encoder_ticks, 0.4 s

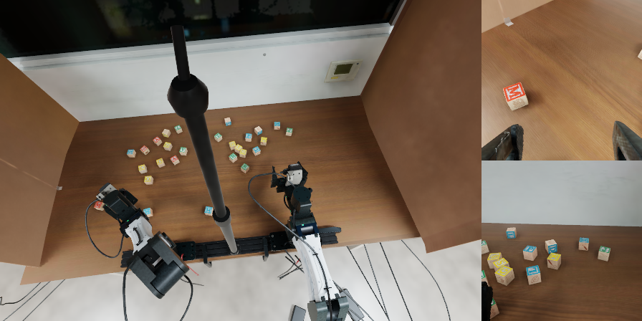R joints 4 2 1 -4 1 1, 244 -238 191, 99 5 -9, 5 -100 -1, 96. L joints 40 51 12 12 -5 -3, 222 449 135, 62 64 -46, 72 -69 2, 54. Camera -182 -36 1009, 51 -3 -86, -10 -99 -3
2090,2069,2058,2005,2062,2057,96,2501,2633,2186,2189,1987,2012,54

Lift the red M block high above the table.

2090,2069,2058,2005,2062,2057,96,2536,3023,2324,2322,1795,1870,54
